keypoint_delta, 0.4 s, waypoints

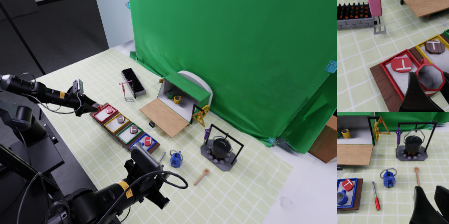R -13 481 200, 59 56 58, 70 -1 -71, 20. L -335 598 556, 72 64 26, 34 0 -94, 32. Camera 698, 0 75 66, 100 0 0

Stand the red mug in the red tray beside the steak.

R501503501496502502502502496 L503521500494502510502502490
